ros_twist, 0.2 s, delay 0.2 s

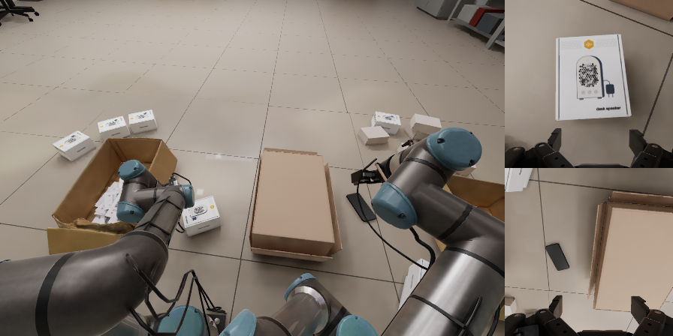R 369 -287 432, 49 -2 -87, -1 100 -3, 87. L 414 396 122, 11 -21 -97, -93 -36 -3, 88. Camera -87 50 948, 69 3 -72, 6 -100 1

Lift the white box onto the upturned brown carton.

right_twist: {linear: {x: 0.000, y: 0.000, z: 0.000}, angular: {x: 0.00, y: 0.00, z: 0.00}}
right_gripper: {position: 0.087}
left_twist: {linear: {x: -0.001, y: -0.002, z: 0.001}, angular: {x: 0.01, y: -0.02, z: 0.01}}
left_gripper: {position: 0.088}
